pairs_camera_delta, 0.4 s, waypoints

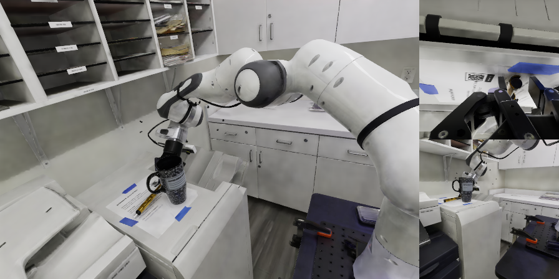R -178 166 822, -20 94 -27, 91 8 -40, 34. Camera 510, -13 -88 -45

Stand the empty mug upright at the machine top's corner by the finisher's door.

position x=+1 y=-4 z=-2 rotation rx=+0.0 ry=+0.2 rz=-0.4 grip=+10
